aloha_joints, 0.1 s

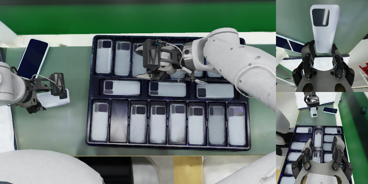R joints 27 -31 -58 -92 -45 -42 -35, 373 -179 194, 0 89 -46, 100 0 0, 67. L joints 0 -46 26 -115 23 -2 -58, 287 154 76, 1 -6 -100, -98 -19 0, 52. Camera 151 -196 900, 19 3 -98, 0 -100 -3
[-0.003, -0.796, 0.460, -2.016, 0.395, -0.035, -1.019, 0.43, 0.468, -0.537, -1.010, -1.614, -0.780, -0.739, -0.609, 0.56]

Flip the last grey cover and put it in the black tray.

[-0.001, -0.757, 0.422, -2.023, 0.399, -0.094, -0.900, 0.34, 0.363, -0.581, -0.965, -1.592, -0.773, -0.679, -0.750, 0.56]
